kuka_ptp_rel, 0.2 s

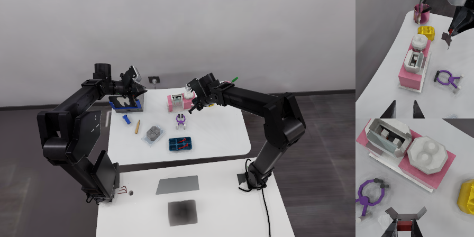R joints 27 98 61 -22 -4 -9, 365 -112 145, 41 30 -86, 59 -81 0, 13. L joints -7 99 72 -26 48 48, 399 122 241, 27 -80 -54, -95 -32 0, 14. Camera -115 12 931, 46 -3 -89, -10 -100 -2

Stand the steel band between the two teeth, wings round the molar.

R: PTP_REL {A1 -3.13, A2 2.89, A3 9.28, A4 -9.85, A5 -8.79, A6 -16.78}
R: GRIP(0.0)
L: GRIP(14.2)
